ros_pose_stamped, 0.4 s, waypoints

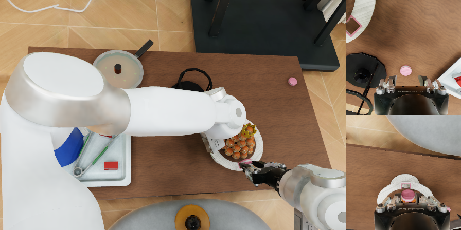R 324 -159 339, 47 7 -88, -13 99 1, 32. L 500 48 276, 39 22 -90, -49 87 1, 53. Camera 158 198 1068, 39 -20 -90, -10 -98 18
right_pose: {position: {x: 0.3241, y: -0.1586, z: 0.3394}, orientation: {x: -0.063, y: 0.968, z: 0.018, w: 0.243}}
right_gripper: {position: 0.0316}
left_pose: {position: {x: 0.4999, y: 0.0481, z: 0.2758}, orientation: {x: -0.244, y: 0.943, z: 0.060, w: 0.220}}
left_gripper: {position: 0.0529}

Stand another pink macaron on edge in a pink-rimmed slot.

right_pose: {position: {x: 0.3250, y: -0.1586, z: 0.3386}, orientation: {x: -0.063, y: 0.968, z: 0.017, w: 0.243}}
right_gripper: {position: 0.0304}
left_pose: {position: {x: 0.4983, y: 0.0470, z: 0.2743}, orientation: {x: -0.247, y: 0.943, z: 0.059, w: 0.217}}
left_gripper: {position: 0.0525}
